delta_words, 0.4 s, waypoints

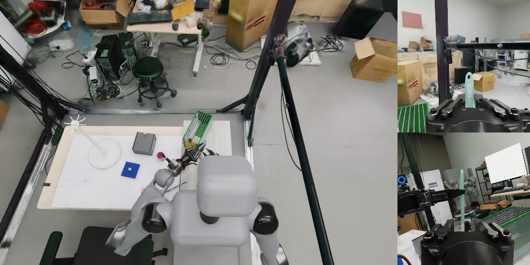R 25 1157 489, -69 -1 72, 69 26 67, 32. L 19 1105 510, 72 9 69, 70 0 -72, 15. Camera 1365, -1 88 47, 100 1 0

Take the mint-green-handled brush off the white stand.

R left 19 away 17 tipaway 0 close 1 L right 0 tipaway 0 close 15
